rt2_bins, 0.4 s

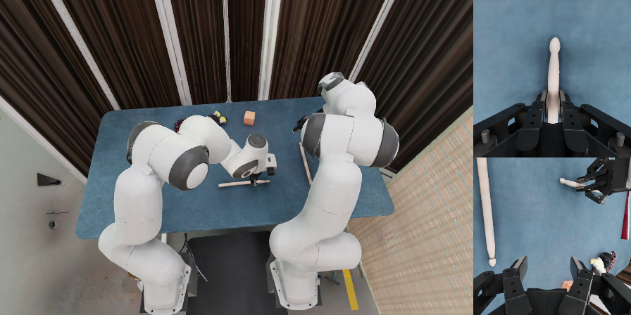R 545 -338 155, -3 63 -78, -3 78 63, 58. L 374 -114 23, 0 0 -100, -100 -4 0, 14. Camera -169 -24 1135, 52 -1 -86, -4 -100 -1

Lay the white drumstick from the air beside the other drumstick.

0 128 128 128 128 128 128 80 130 128 151 127 129 131 255
